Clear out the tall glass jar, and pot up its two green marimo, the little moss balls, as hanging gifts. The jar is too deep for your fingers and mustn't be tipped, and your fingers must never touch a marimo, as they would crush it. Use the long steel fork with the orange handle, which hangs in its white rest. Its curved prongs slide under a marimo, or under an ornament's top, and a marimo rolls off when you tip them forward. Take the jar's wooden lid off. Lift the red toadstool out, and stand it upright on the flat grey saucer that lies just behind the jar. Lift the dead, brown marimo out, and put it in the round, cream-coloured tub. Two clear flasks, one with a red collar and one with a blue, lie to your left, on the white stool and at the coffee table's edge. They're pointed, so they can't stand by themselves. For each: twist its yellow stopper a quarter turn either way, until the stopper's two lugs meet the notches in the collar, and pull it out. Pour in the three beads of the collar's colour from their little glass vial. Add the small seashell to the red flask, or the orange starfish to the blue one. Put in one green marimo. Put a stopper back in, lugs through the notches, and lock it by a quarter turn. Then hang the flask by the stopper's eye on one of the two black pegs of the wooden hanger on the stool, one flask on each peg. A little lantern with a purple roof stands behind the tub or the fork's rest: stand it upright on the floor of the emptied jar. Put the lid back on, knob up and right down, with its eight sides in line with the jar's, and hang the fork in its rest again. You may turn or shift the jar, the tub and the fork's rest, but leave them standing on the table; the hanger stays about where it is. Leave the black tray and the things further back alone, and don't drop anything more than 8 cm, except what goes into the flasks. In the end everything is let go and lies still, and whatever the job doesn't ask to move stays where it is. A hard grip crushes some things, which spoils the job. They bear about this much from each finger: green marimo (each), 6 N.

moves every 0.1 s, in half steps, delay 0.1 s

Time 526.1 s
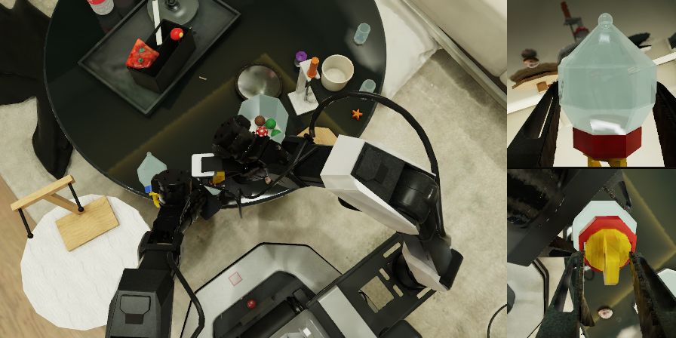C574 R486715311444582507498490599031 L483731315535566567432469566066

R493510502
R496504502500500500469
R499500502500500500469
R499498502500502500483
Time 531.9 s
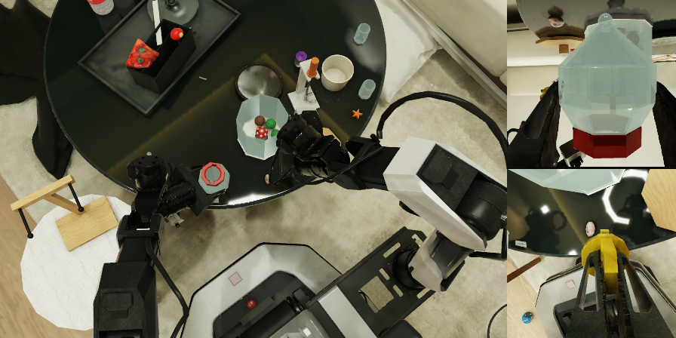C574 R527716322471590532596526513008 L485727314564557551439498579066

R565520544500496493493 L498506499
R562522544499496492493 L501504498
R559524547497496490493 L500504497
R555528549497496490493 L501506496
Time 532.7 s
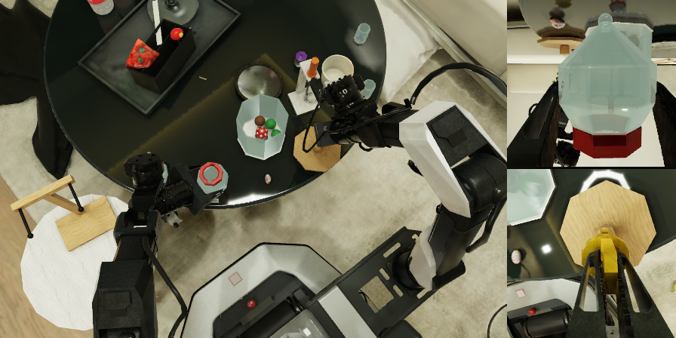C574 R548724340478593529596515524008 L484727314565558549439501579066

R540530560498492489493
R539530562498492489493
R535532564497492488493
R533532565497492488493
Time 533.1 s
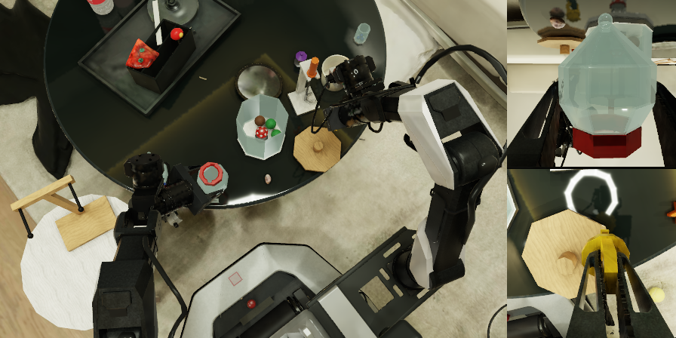C574 R555728352483595528595508531008 L484727314565558549439501580066

R525532569496492489493
R519530562497492490493
R512524544498496493493
R506532525498498496493
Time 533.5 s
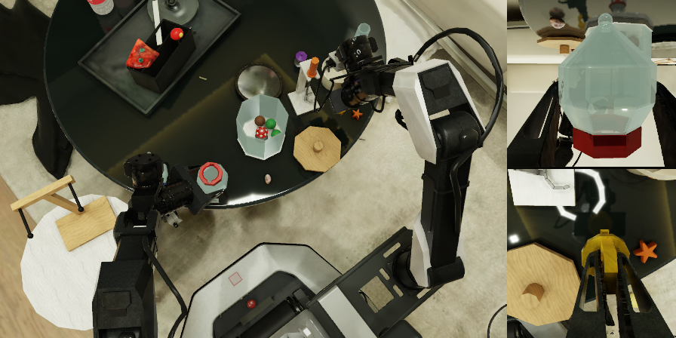C574 R559732364487596526593502537008 L484727314565558549439501579066

R505534516
R505536514498498496493
R506532512
R504522508
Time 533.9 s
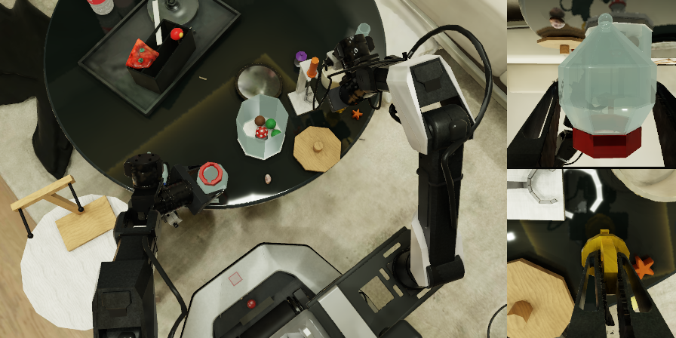C574 R559738367489596525593501538008 L484727314565558549439501579066

R505518504
R503518502
R504520501
R504522498
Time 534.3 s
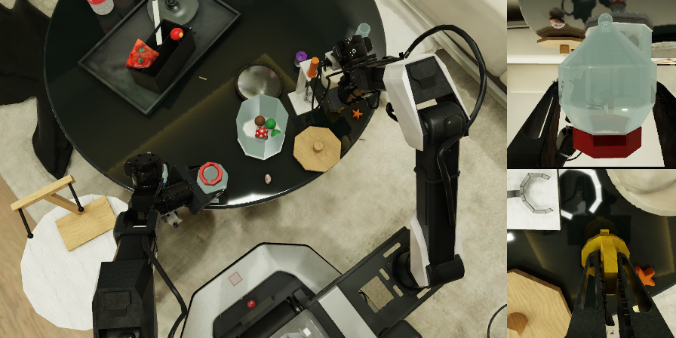C574 R559740368489596525593501538008 L484727314565558549439501579066

R506520495
R505516496
R505510496500498497523
R504508498500498497523
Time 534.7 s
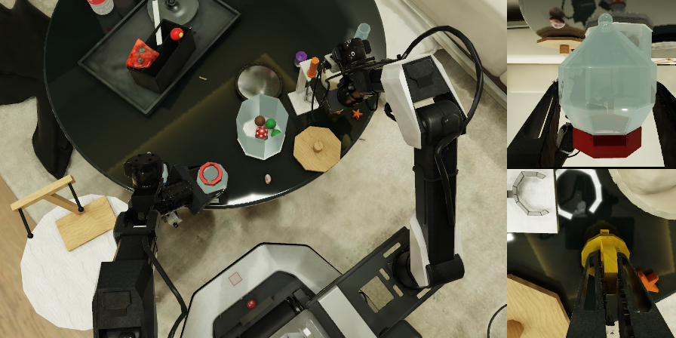C574 R559743368489596525593501538010 L484727314565558549439501579066

R502506497498500499518
R502506497
R502506497
R502506497
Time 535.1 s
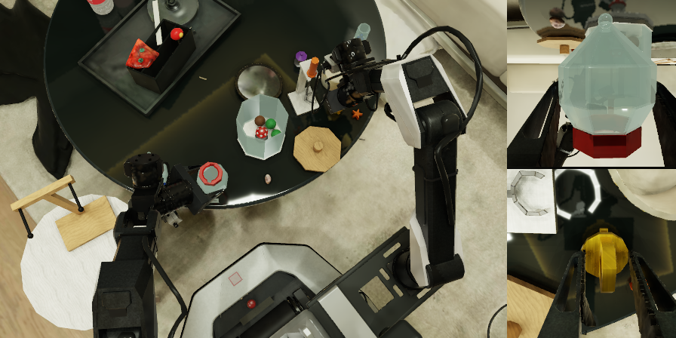C574 R559743368489596525592500538030 L484727314565558549439501579066

R502504497
hold
hold
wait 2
R504458501502498501526
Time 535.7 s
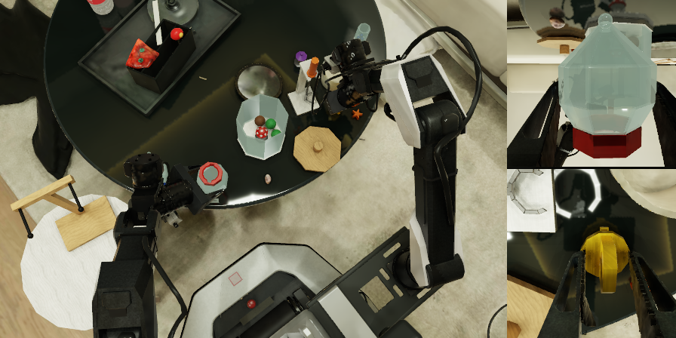C574 R559743368489596524592501538030 L484727314565558549439501579066

R506416502503494502526
R512410514512484511515
R516428525520476517500
R530460517518474519500
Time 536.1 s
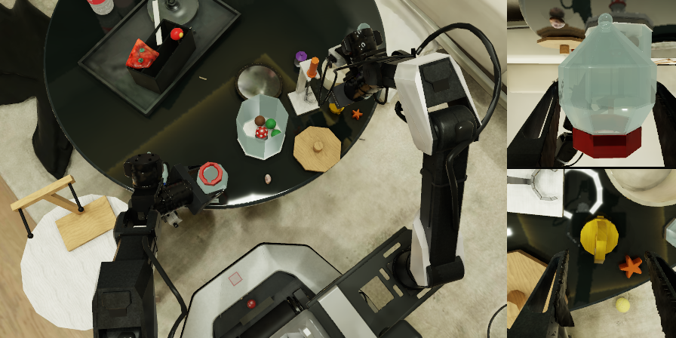C574 R561732368483595526589503546055 L484727314565558549439501579066

R530474510514474518500
R532480511514474518500
R530482513514474518500
R530486513514474518500
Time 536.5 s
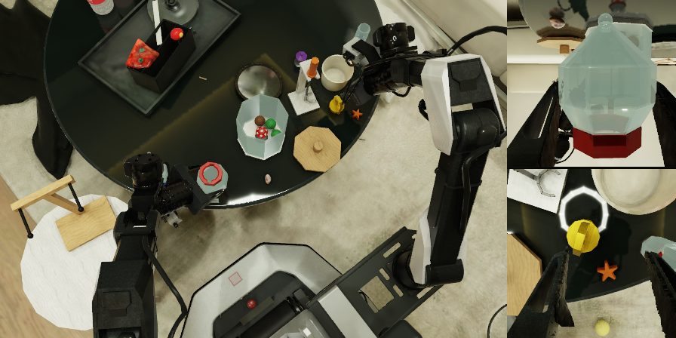C574 R566728370466589530576508564055 L484727314565558549439501579066

R530490513514474518500
R530494513515474516500
R532500514514474518500
R531504516514474518500
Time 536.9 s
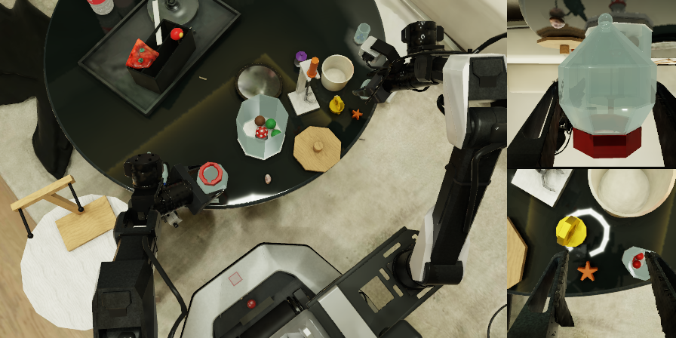C574 R571725372449581530560508579055 L484727314565558549439501579066

R531508516512474517500
R530512513512474517500
R529514515512474517500
R529520515511476518500
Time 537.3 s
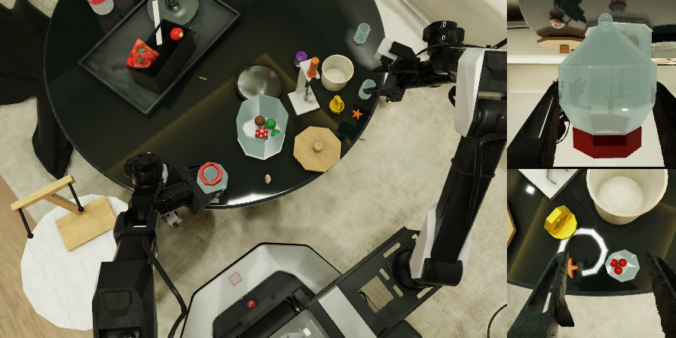C574 R576726374434571526541506591055 L484727314565558549439501579066

R525520514508478516500
R520520510506484512500
R516516509506488509500
R512514507505490506500
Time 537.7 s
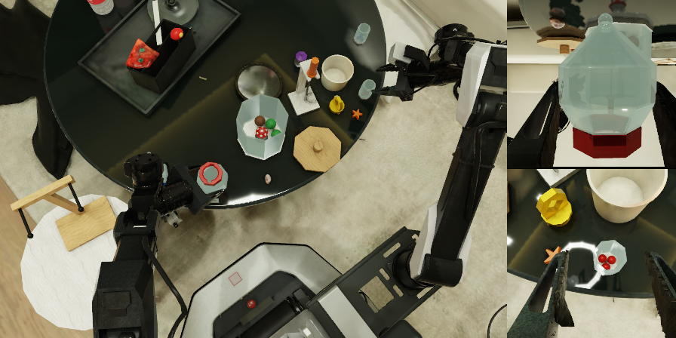C574 R580729376425563519527503596055 L484727314565558549439501579066

R511512508504492505500
R510512507505490506500
R508512506505490506500
R509512504502492507500
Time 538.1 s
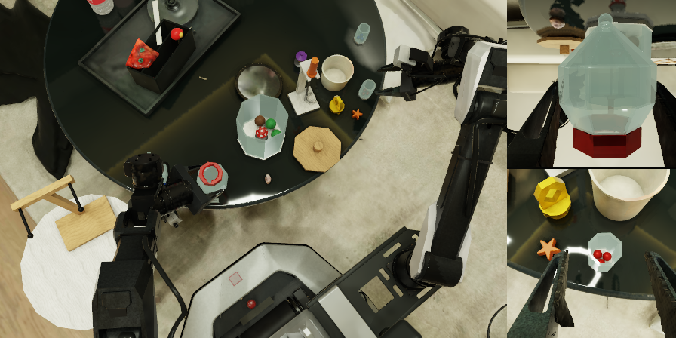C574 R582731376421559516520500598055 L484727314565558549439501579066

R505508504
R504504505
hold
R499496504
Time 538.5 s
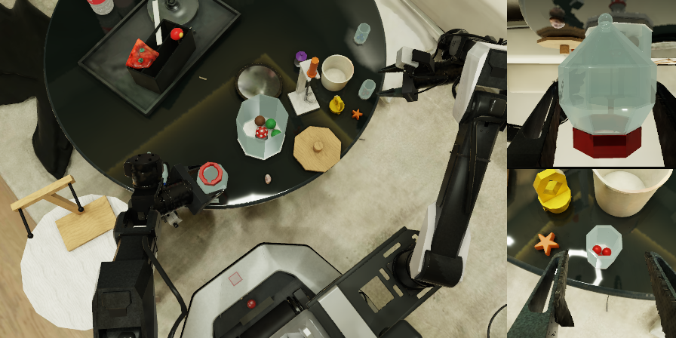C574 R583733377419557514517501599055 L484727314565558549439501579066

hold
hold
hold
hold
hold
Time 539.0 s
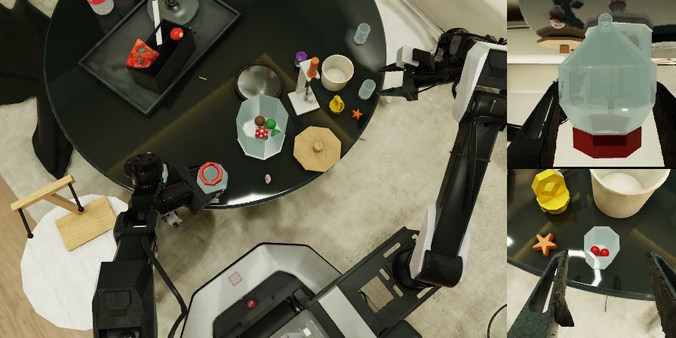C574 R583733377419557514517500599055 L484727314565558549439501579066

R490524500500502500496
R480546500
R472560497
R470560497
R474544498
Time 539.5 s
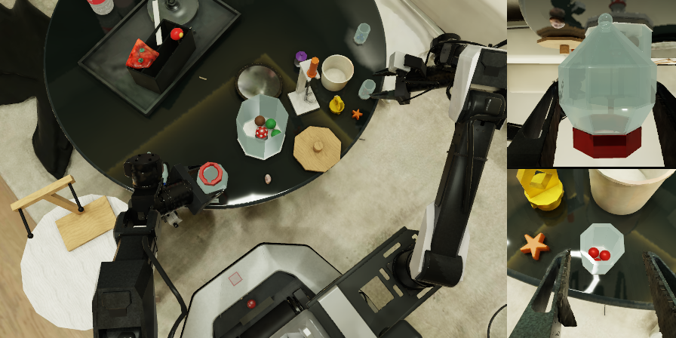C574 R581740378419557516519499598051 L484727314565558549439501579066

R478528499
R484512498
R490506500
R494504498500500500467
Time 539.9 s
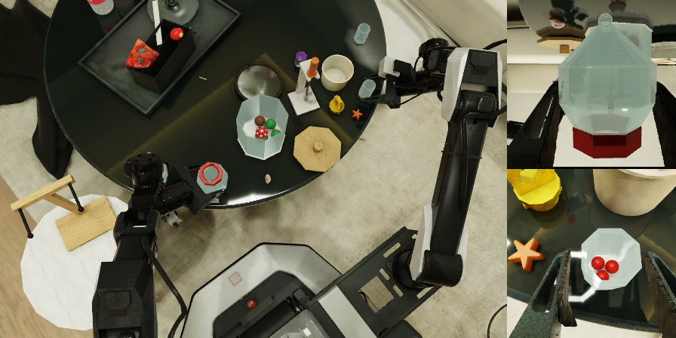C574 R577745378419557515518500598051 L484727314565558549439501579066

R498502499500500500467
R497500498500500500479
R498500499500500500489
R498500499498500499488
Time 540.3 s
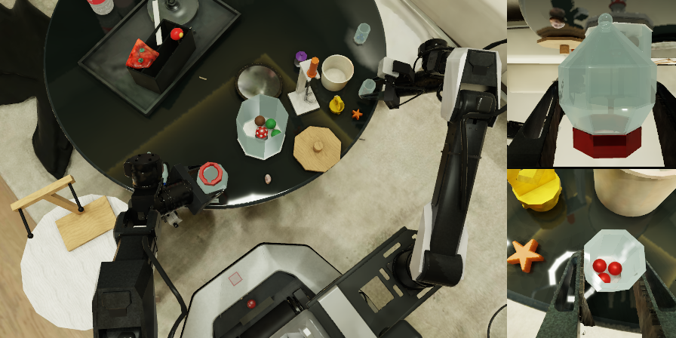C574 R577746378419557515518499598031 L484727314565558549439501579066

R498500499498500499488
R497454498
R495408496503498500490
R484390488512490497490
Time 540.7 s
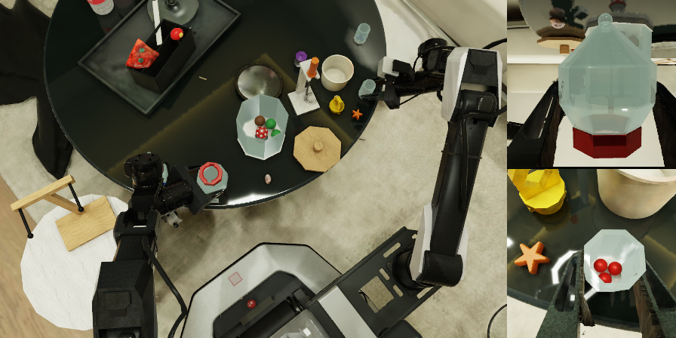C574 R577742377419558514518502598031 L484727314565558549439501579066

R473400479519484494490
R461424465519480492490
R457440460517480490490
R455446461517478490490
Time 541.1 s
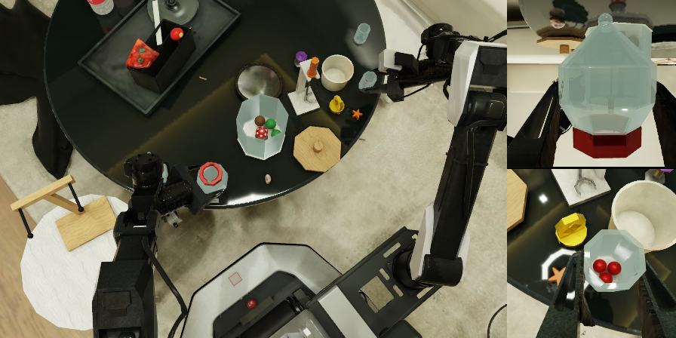C574 R572727373420559512509492599031 L484727314565558549439501579066

R453450462519476492490
R451454463520476490490
R449456461520476490490
R446456462522476491490
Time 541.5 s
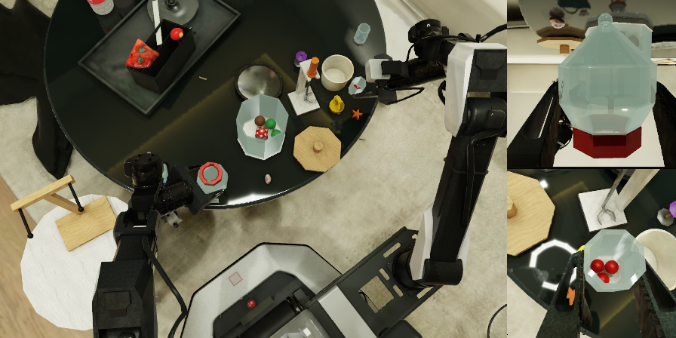C574 R562718364423563506491479597031 L484727314565558549439501579066

R447458465522476491490
R445460463522474491490
R443464462522474491490
R442466464523474490490
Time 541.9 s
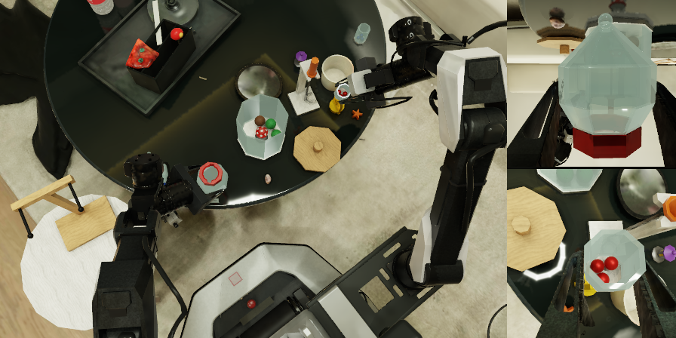C574 R552712357426568503474468591031 L484727314565558549439501579066

R441468463523472490490
R439468464523472490490
R439472464522472491490
R437474465523472492490
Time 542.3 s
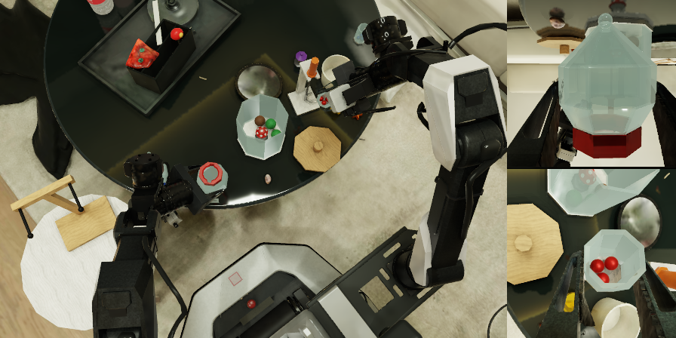C574 R542707351431572500457459581031 L484727314565558549439501579066

R437478465523472490490
R437480465523472490490
R435482466524472491490
R433484469524472491490
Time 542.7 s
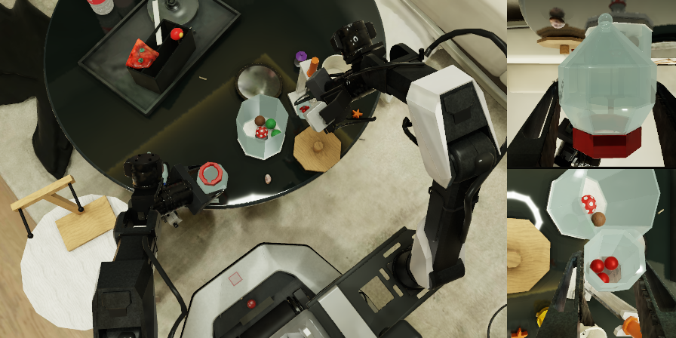C574 R529704344437578498439452563031 L484727314565558549439501579066

R430484470523472492490
R430488470522472491490
R430494470523470490490
R429498471523470490490
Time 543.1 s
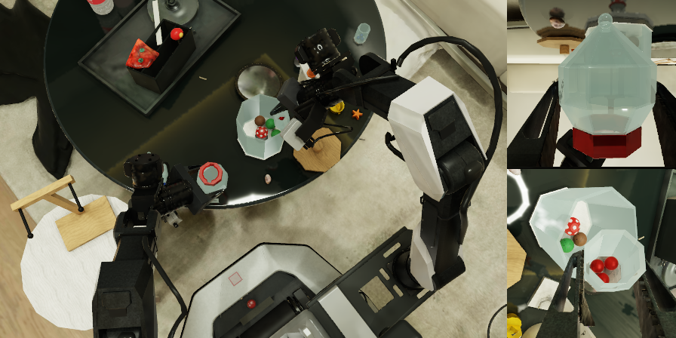C574 R517702338443582500426448542031 L484727314565558549439501579066

R429502471522472491490
R431506473522472491490
R431508473520472490490
R429510474520474490490
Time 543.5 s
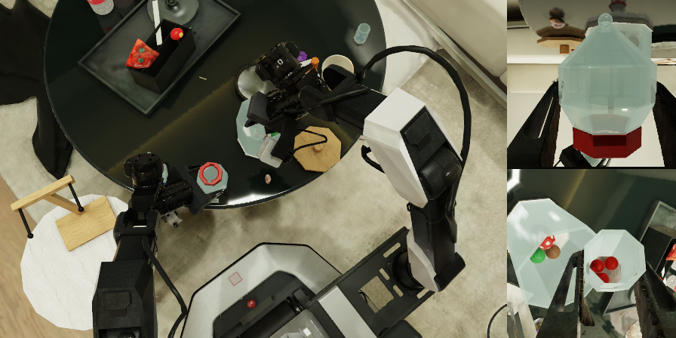C574 R504702333448586503416449519031 L484727314565558549439501579066

R428514476520474490490
R430518477520472490490
R428520479520472490490
R455514486512484494490
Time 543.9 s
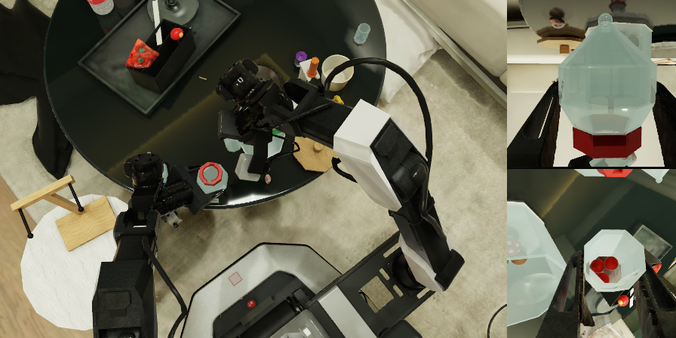C574 R493704329453588506412453499031 L484727314565558549439501579066

R460516490509488494490
R464518495512488494490
R456516492512486497490
R472514491505490496490
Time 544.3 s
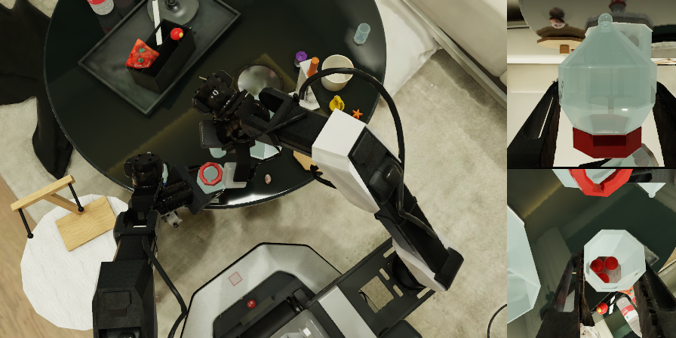C574 R484707326457590509410459485031 L484727314565558549439501579066

R480512497504492498490
R482512501507492498490
R482512501507494498490
R481510498504494498490
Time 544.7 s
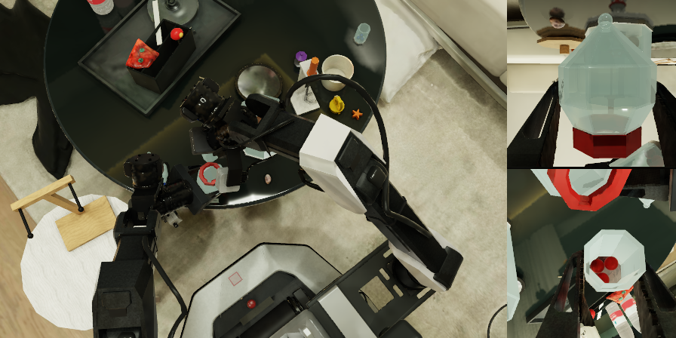C574 R480710325458590510411461478031 L484727314565558549439501579066

R484508498504494498490
R484508501506496499490
R486508499506496499490
R487508498504496498490
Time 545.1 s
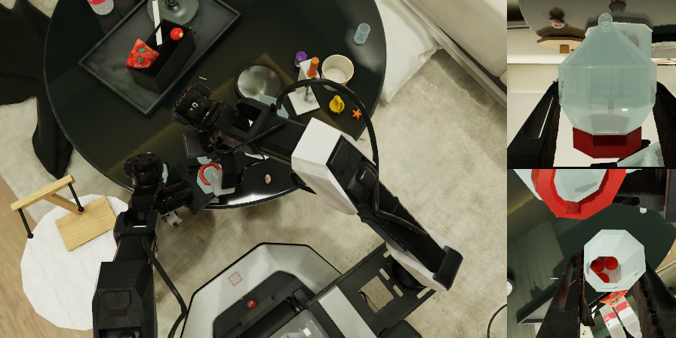C574 R477712324459591511411463474031 L484727314565558549439501579066

R490504500
R494500501
hold
hold
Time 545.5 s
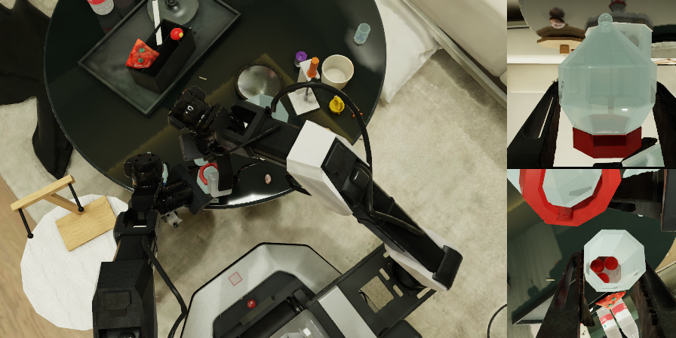C574 R475713324459591511411464473031 L484727314565558549439501579066

hold
hold
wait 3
R504504498509498504490
R505506496520498510490
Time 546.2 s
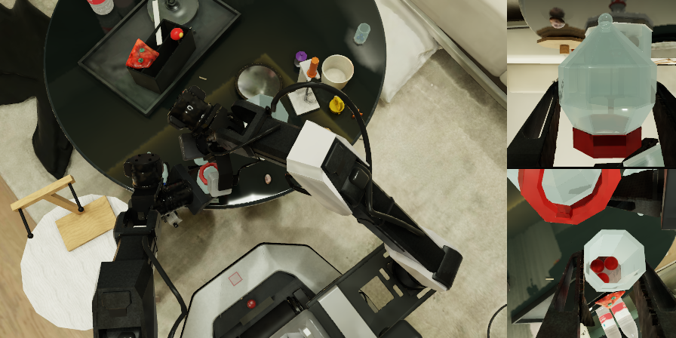C574 R475713325459590513411464472031 L484727314565558549439501579066

R511506488523498510490
R512500484523498510490
R510496487523498512490
R507492490523498512490
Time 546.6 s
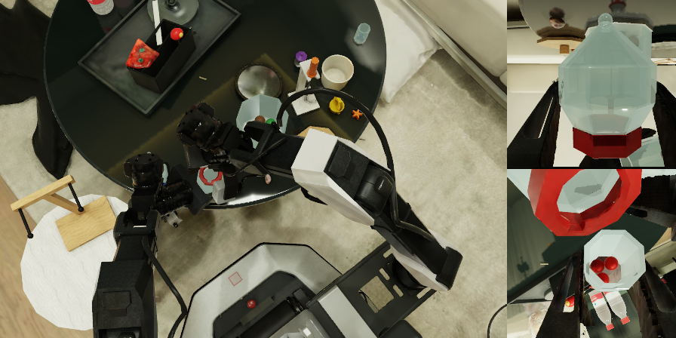C574 R476714324454585524413463466031 L484727314565558549439501579066

R506490492523498512490
R503488492522500511490
R503490492523500510490
R503490492524500511490
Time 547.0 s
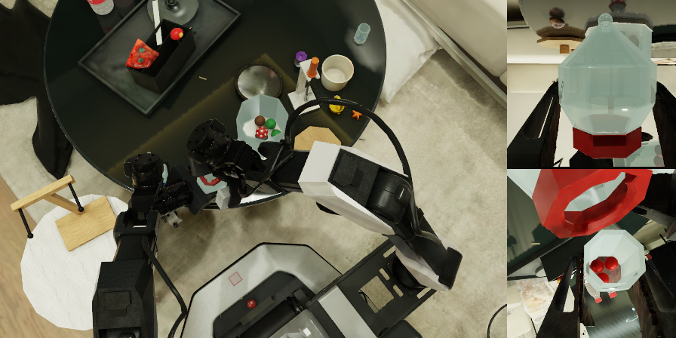C574 R477713324447576537417462460031 L484727314565558549439501579066

R504492491523498512490
R504492491522498511490
R506492492522500511490
R506492492523500512490
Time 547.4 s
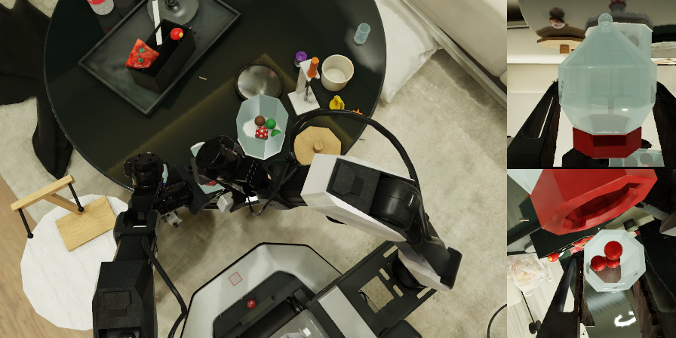C574 R477711323442565549420463453031 L484727314565558549439501579066

R504494491524500511490
R504496491523500510490
R503500492512498507490
R504506495
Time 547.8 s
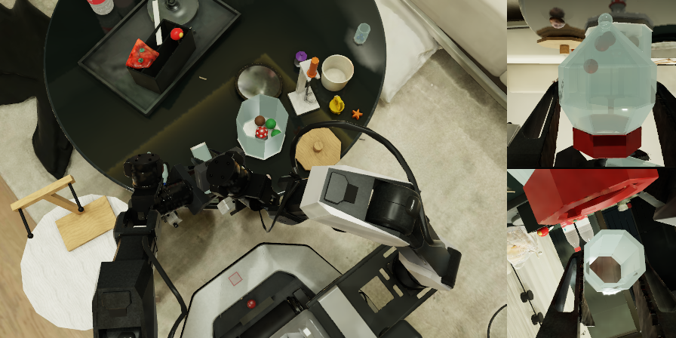C574 R477708322436549560423465447031 L484727314565558549439501579066

R504506498
hold
hold
hold
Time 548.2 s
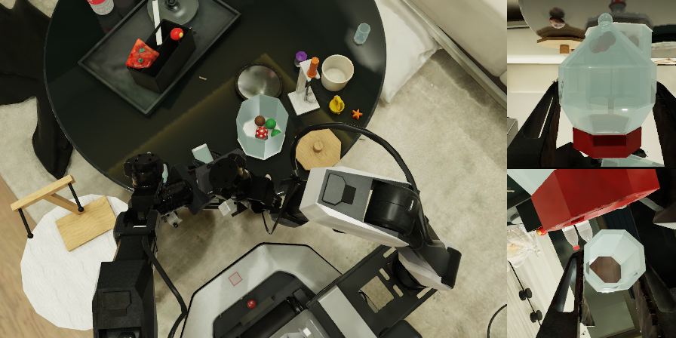C574 R477709322436548560423465446031 L484727314565558549439501579066

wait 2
R498498503485500494490
R496494509471500485490
R497478518467504487490
R498464523467506490490
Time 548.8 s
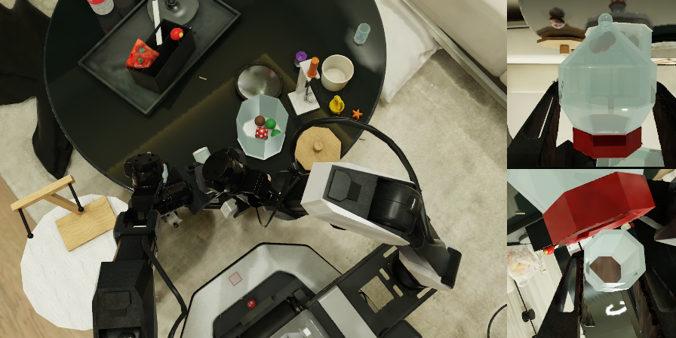C574 R478711321440561552421465450031 L484727314565558549439501579066

R520462520468510499490
R540458523471516505490
R558460523474520511490
R562458524478522513490
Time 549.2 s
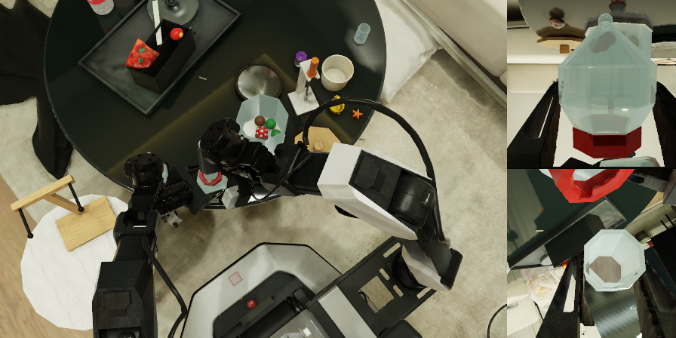C574 R482706324444572540417456465031 L484727314565558549439501579066

R569468525476522515490
R574476525475524514490
R575482529473524512490
R572484527472524514490
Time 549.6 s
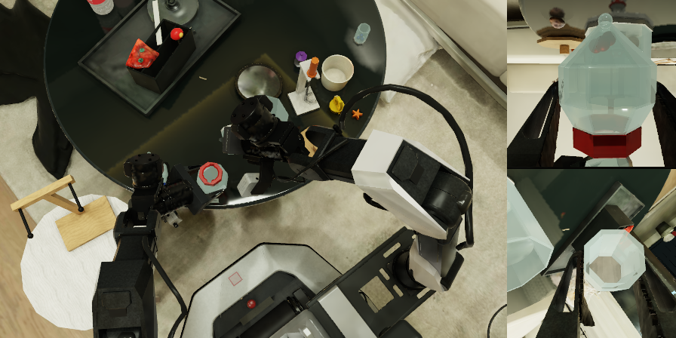C574 R493701328443573537418445484031 L484727314565558549439501579066

R573486530472526514490
R573490530472526514490
R573494533475526514490
R573498533473526512490
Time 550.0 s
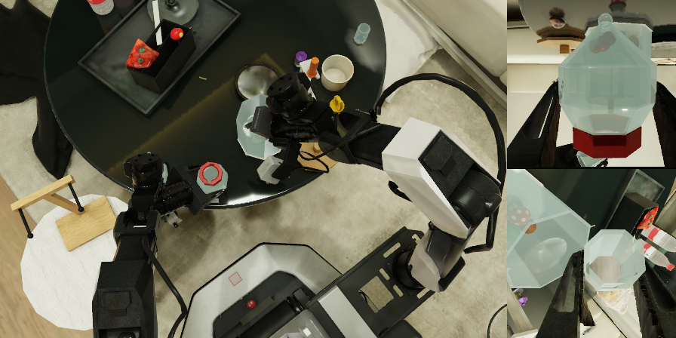C574 R507699333440575530425435511031 L484727314565558549439501579066

R573502533472524514490
R572502534472526514490
R572508534470526513490
R570510533472526514490
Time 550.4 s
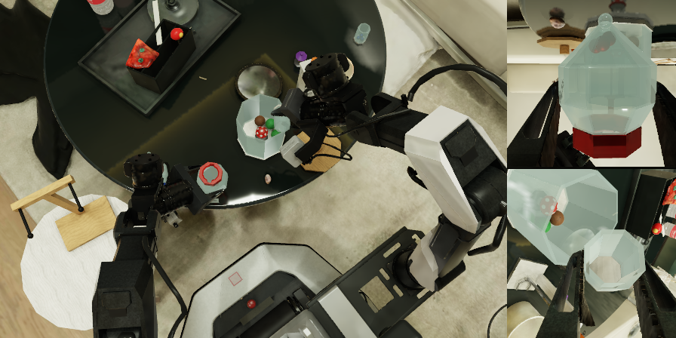C574 R520700339437574525435433535031 L484727314565558549439501579066

R569514535472526514490
R568518536472526511490
R567522538470526510490
R565524539470526513490
